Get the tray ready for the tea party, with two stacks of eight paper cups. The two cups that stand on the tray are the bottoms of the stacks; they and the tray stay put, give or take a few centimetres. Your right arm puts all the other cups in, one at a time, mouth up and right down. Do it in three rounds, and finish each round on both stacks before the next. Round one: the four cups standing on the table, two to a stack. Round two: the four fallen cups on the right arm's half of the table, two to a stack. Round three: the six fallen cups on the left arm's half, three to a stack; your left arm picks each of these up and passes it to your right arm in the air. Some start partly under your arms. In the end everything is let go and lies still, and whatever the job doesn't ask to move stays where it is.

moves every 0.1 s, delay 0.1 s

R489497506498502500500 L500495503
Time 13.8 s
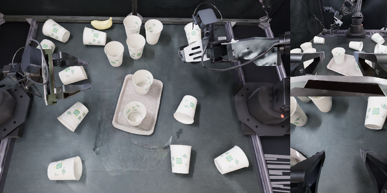C566 R540649360469575559592507539064 L466628320594522527476488596064

R477494511496504500500 L499491505499500501500
R465491517494506501500 L498488506498501503500
R460489519493506502500 L499486506498502505500
R464489518493506502500 L500486504498502504500
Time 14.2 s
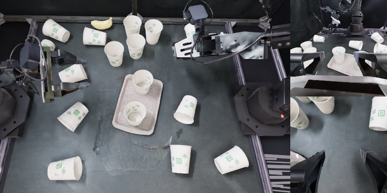C566 R532649364474579555594507534064 L464626322593526525477489597064

R463490518492506502465 L498487501498503506500
R460490518491507502465 L496488498498505509500
R467490514492505502478 L497490499498504508500
R467490515492505502500 L494489498499504509500
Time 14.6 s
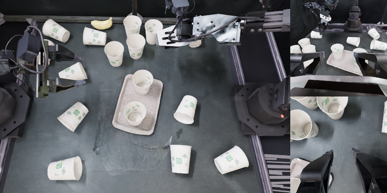C566 R520648370480586547596508526030 L462624321591538519484491598064

R462490517490505502500 L491487496498504511500
R470490514493505502500 L493487498499503508500
R469489516492505503500 L490487498500503509500
R464488517491505503500 L486484496499503512500
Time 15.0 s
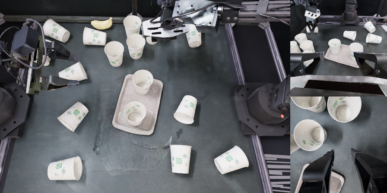C566 R512649374484590540598508520030 L459622319587548514489492599064

R467494514489505502500 L480482494498503515500
R474500508488504502500 L477480494499503516500
R484498504492503502500 L474480492498503518500
R489491503498501503500 L472478492498502518500
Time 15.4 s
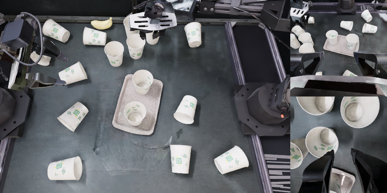C566 R505653376489596527599508514030 L451618316576565509494493600064

R492486503501500504500 L471478491498502518500
R493487503501500504500 L472480491499503516500
R493486502502500504500 L477482492499503513500
R493486503502500504500 L481487494499501511500
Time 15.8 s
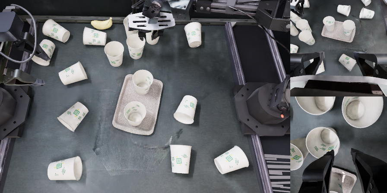C566 R504652376488596526599508514030 L441613313561579505498495600064

R494488502502500504500 L484491495499501509500
R495489502501500503500 L487494496499501507500
R498491501 L490495498499500506500
R499494501 L492495498499500505500
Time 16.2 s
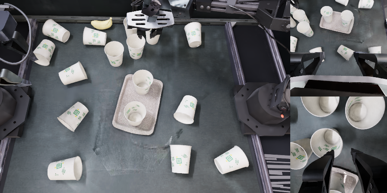C566 R503650377486595527598510514030 L434612312552585504499497600064

R500496500 L494496498499500505500
L494496498500501504500
L494496497499500504500
L496495497499500503500
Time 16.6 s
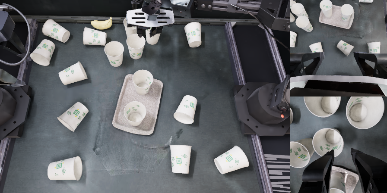C566 R502649377486595527598511514030 L432612311548588503499497600064

L498496499
L501496499
L502496499
L502497500
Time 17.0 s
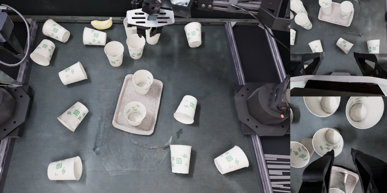C566 R503649377486595527598511514030 L431612311546589503499498600064

L502496499
L502498499
L502497500
hold
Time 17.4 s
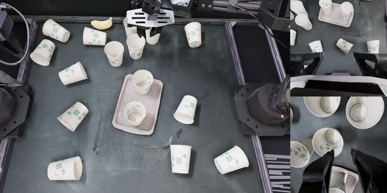C566 R503649377486595527598511514030 L431611311546588503499498600064

hold
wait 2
R501510501
R502520503500500499500
R503529503
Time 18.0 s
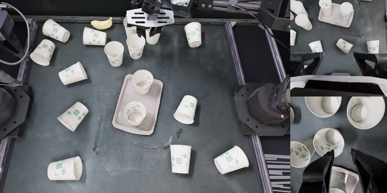C566 R501650377483595528598513515030 L431611311546589503499498600064

R505536503
R505538503498501497500
R504538501498501497500
R503533501499501498500
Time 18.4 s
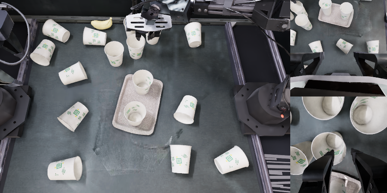C566 R501657378483595528598513515030 L431611311546589503499498600064

R502529501499501499500
R504522501
R505516500
R507515499499502497500
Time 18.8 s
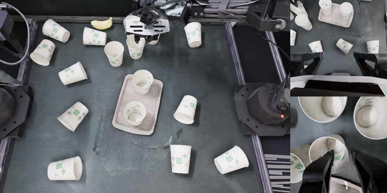C566 R500661379482594528598514516030 L431611311546589503499498600064

R507514498499502497500
R507514498499501497471
R506514498498501497471
R505510498499501498484
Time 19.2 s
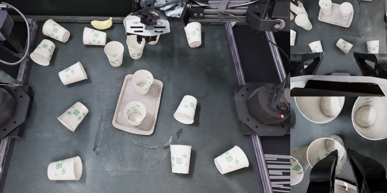C566 R501663379483595528598513515002 L431611311546589503499498600064

R504507499
R504506499
R502505499
R501496500
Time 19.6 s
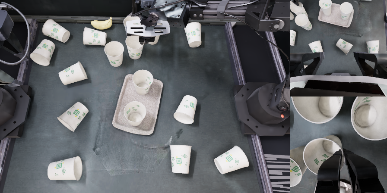C566 R501663379483594528598513514002 L431611311546589503499498600064

R500487500500500500499
R503472495500498500499
R506458491500495501499
R503448476501489502499
R501448463501484502499
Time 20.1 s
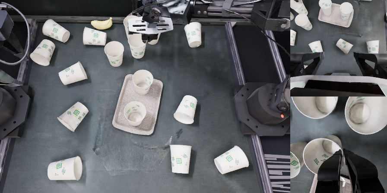C566 R504654377484595527598511518002 L431611311546589503499498600064

R488453453501480502499
R476457450501479504499
R474462455501482505499
R475463462501485506499
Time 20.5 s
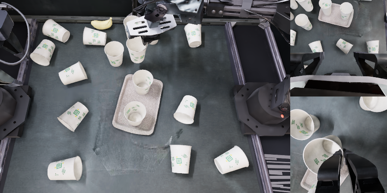C566 R499642359477595522590512542002 L431611311546589503499498600064

R478465466501487506499
R482469464501486505499
R487473460501485504499
R489476457501485504499
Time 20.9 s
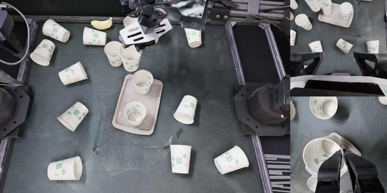C566 R495636348473595519583513554002 L431611311546589503499498600064

R494482456501485503499
R499488455500485501499
R503493455500485500499
R504496456500485500499
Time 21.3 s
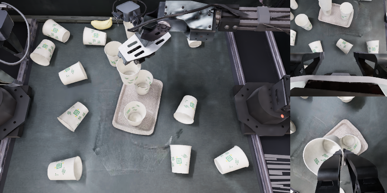C566 R495634333470594514573513567002 L431611311546589503499498600064

R504498459500487500499
R503499463499488500499
R502497470500490500499
R502496481500493501499
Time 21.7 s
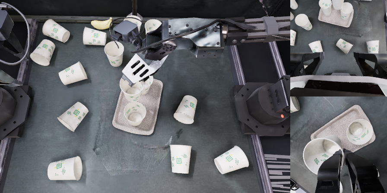C566 R497635320471595510563512577002 L431611311546589503499498600064

R502497484500494501499
R500497485500494501499
R500498485500494501499
R500498486499495501499
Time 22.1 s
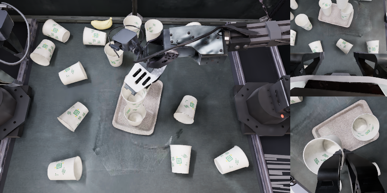C566 R498636316471595508559511580002 L431611311546589503499498600064

R500499487499495501499
R499497489500496502499
R499498487500496502499
R499497487500496502499
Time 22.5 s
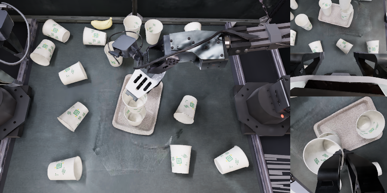C566 R498638313471595507556511582002 L431611311546589503499498600064

R500497491500496501499
R499495494500497501499
R499494496
R499494497
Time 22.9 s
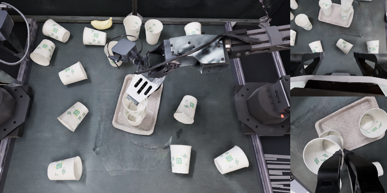C566 R498638312471595507555511583002 L431611311546589503499498600064

R499494497
R498495496
R498494497
R498495498
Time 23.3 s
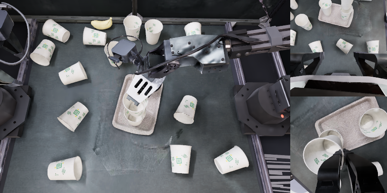C566 R498638311471595507554511584002 L431611311546589503499498600064

R498495499
R498496499
R499498500
R499498500
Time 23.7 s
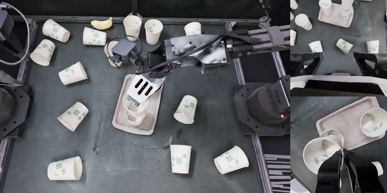C566 R498637311470595506554511584002 L431611311546589503499498600064

hold
hold
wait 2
R501508501
R503516501499501501499
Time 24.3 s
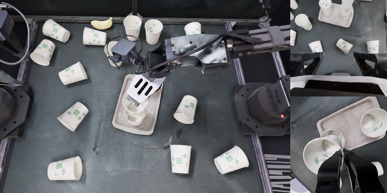C566 R497637311469595506553512584002 L431611311546589503499498600064

R503524501
R504528501
R503530501
R504531502
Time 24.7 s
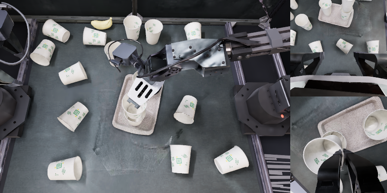C566 R497641311466594505553514584002 L431611311546589503499498600064

R504533502499501497499
R505532502
R505529502
R505527503
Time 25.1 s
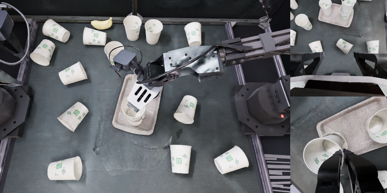C566 R496648310466594505552515584002 L431611311546589503499498600064

R504523502500501498499
R503521503
R505518503
R506515503
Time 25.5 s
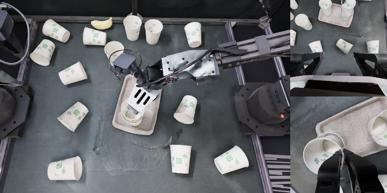C566 R496651310465594504552516584002 L431611311546589503499498600064

R506514504500501497525
R506513503500501497525
R506513503500501497517
R505510502
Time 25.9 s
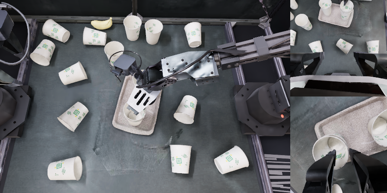C566 R497653310466594504552515584025 L431611311546589503499498600064

R503506502
R501503503
hold
R499492501500501501500
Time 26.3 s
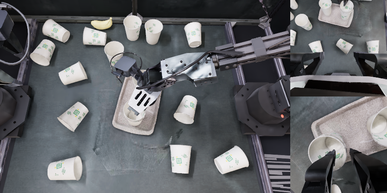C566 R497654311467594505553514584025 L431611311546589503499498600064

R497483499
R494468504500501503500
R489453507500502505500
R486461521500506504500
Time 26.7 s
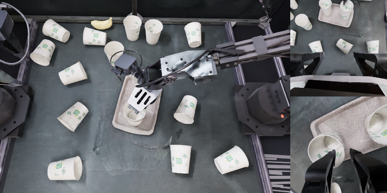C566 R497649312468595505554514583025 L431611311546589503499498600064

R487477533500510501500
R488488537500511500500
R487495538500511499500
R485496538500512500500
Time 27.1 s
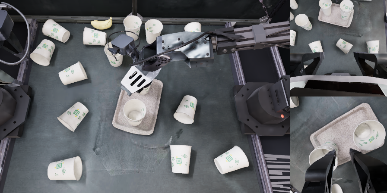C566 R493645323470595509564513575025 L431611311546589503499498600064

R485496537501511501500
R486497540501512501500
R486497540501512501500
R486497539501511501500
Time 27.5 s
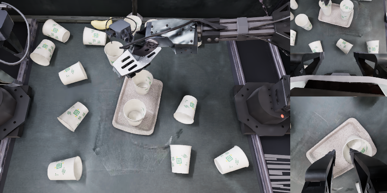C566 R489647337473595514575512565025 L431611311546589503499498600064

R487497539501511501500
R487498540501512501500
R488497539501512502500
R488496539501511502500
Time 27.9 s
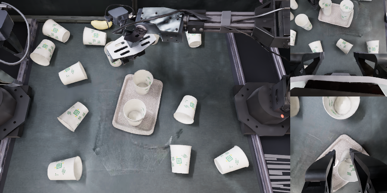C566 R485649352476596518585511551025 L431611311546588503499498600064

R489496537501510502500
R490497531501509502500
R492496526501508502500
R492493517502505502500
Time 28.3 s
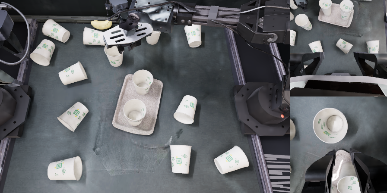C566 R483651362478596520590511542025 L431611311546588503499498600064

R494494514502504502500
R494496511501503502500
R495496510501503502500
R496496511501503502500
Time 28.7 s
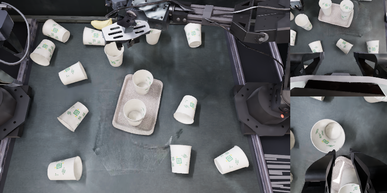C566 R483653365480596521592511538025 L431611311546588503499498600064

R495495510501503502500
R494494509501502502500
R496495510501503502500
R496494507502502502500
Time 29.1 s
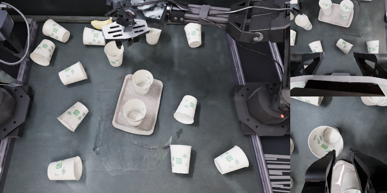C566 R483655368481596522593511535025 L431611311546588503499498600064

R496492505
R495491503
R494489502
R495490502
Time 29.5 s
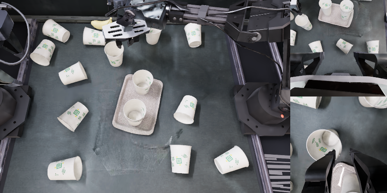C566 R483655369481596523593510534025 L431611311546588503499498600064

R495490501
R496491501
R497492501
R498495500
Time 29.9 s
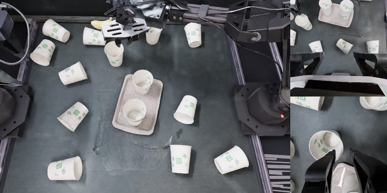C566 R482654369480595524593511534025 L431611311546588503499498600064

R500497500
R500497500
R500497500
R500498500
R500497500
R500497501
R500497500
R500498500
hold
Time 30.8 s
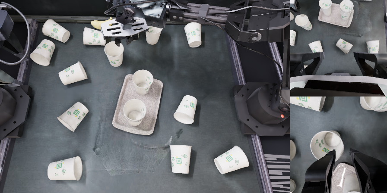C566 R482653369479595524593512534025 L431611311546588503499498600064

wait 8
R501510500499500499500
R502520500
R502529500
R503535499498500497500
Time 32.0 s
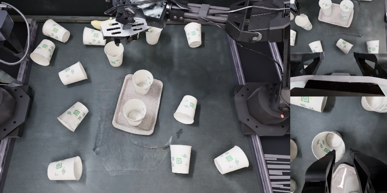C566 R481654370477594524593513535025 L431611311546588503499498600064

R501534500499501498500
R501533501
R502526501
R504520500499500497500
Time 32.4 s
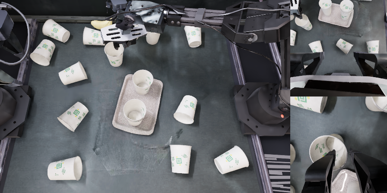C566 R479660370476594525593514534025 L431611311546589503499498600064

R505516499499500497500
R506516499498500497500
R506516499498500497500
R505515498498500497500
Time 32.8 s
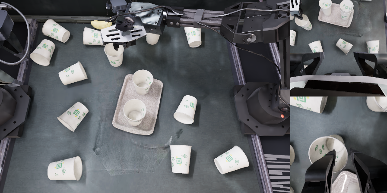C566 R480661370477594524593514534025 L431611311546589503499498600064

R504511499499500497475
R503507500500500498475
R502505499500500499488
R501502500
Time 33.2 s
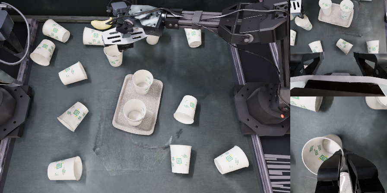C566 R480664370478595524593513534002 L431611311546589503499498600064

hold
R501502499
R499492499
R498483500500500501499
R502467495500498501499
R504452491501495502499
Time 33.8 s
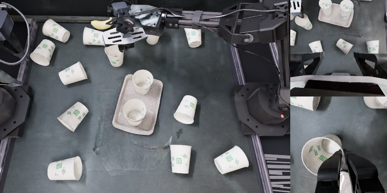C566 R482663369481596523593511534002 L431611311546589503499498600064

R512439480501490504499
R522438470501487503499
R527443461501484503499
R528447457501481503499
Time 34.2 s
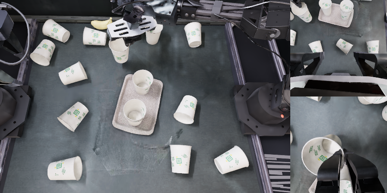C566 R489645362476595520588512546002 L431611311546589503499498600064

R527459459501482503499
R525473465500486502499
R521484470500489501499
R516488476500491501499
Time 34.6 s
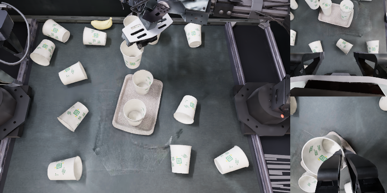C566 R499635350472595516578513561002 L431611311546589503499498600064

R509491484500494501499
R506496486500494501499
R505501487500494500499
R504501487500494500499
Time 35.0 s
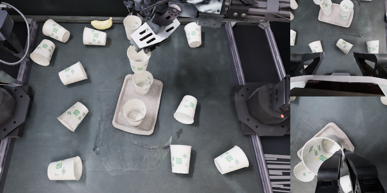C566 R503635346472595514574512567002 L431611311546589503499498600064

R503501487500495500499
R503501489500495501499
R503501490500495501499
R502500490500496501499
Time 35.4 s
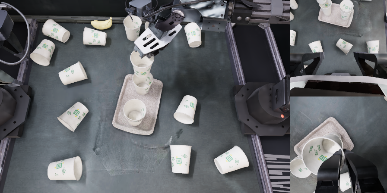C566 R505636344472595512570512570002 L431611311546589503499498600064

R502501489500496501499
R501499491500496501499
R499497493
R499498496
